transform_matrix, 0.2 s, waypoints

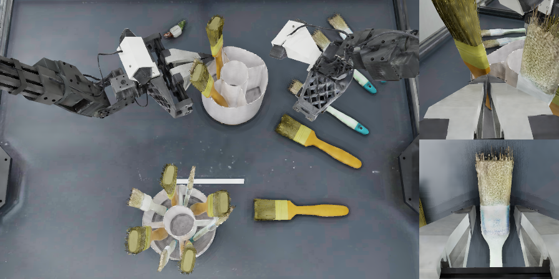R 177 -217 13, 4 6 -100, 81 -59 0, 33. L 204 3 110, 41 -90 -12, -91 -42 1, 0. Camera -148 -4 822, 28 0 -96, -1 -100 0
right matrix: 0.588 0.808 0.040 0.177 0.806 -0.589 0.059 -0.217 0.071 -0.002 -0.997 0.013; gripper: 0.033
left matrix: 0.056 -0.909 0.412 0.204 -0.104 -0.416 -0.904 0.003 0.993 0.008 -0.118 0.110; gripper: 0.000

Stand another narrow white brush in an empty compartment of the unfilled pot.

right matrix: 0.588 0.808 0.042 0.177 0.806 -0.589 0.052 -0.218 0.066 0.003 -0.998 0.011; gripper: 0.000
left matrix: 0.080 -0.913 0.400 0.197 -0.180 -0.407 -0.895 0.012 0.980 -0.001 -0.197 0.084
